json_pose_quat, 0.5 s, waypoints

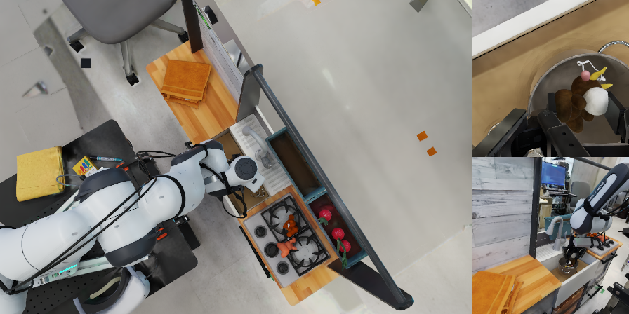R 620 -57 -21, -6 6 -100, 38 92 4, 48. Camera 563 -121 1308, 7 9 -99, 87 -49 1
{"arm": {"position": [0.620, -0.057, -0.021], "rotation": [0.036, -0.195, -0.980, -0.026], "gripper": 0.048}}

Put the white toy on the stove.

{"arm": {"position": [0.623, -0.172, 0.089], "rotation": [0.013, -0.193, -0.981, -0.016], "gripper": 0.008}}
